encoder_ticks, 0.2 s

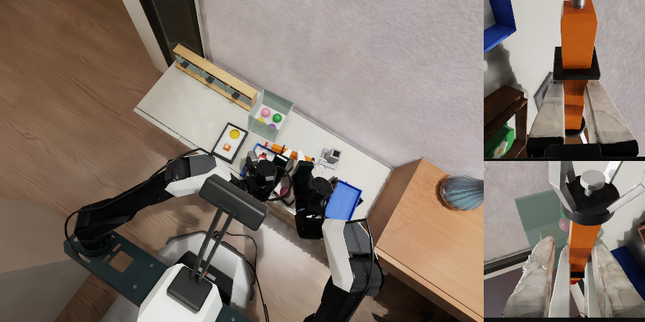R joints 31 112 -54 -64 -4 79, 487 -85 90, 81 44 -39, -39 -10 -92, 34. L joints -52 136 -91 -60 45 -83, 483 -51 81, 92 -9 -38, 39 9 92, 18. Camera 203 -33 888, 22 13 -97, 50 -87 0
2396,3326,1428,1315,2001,2946,34,1461,3590,1009,1360,2564,1102,18

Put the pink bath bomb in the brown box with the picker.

2410,3250,1536,1292,1975,2915,34,1459,3571,1014,1366,2570,1134,5
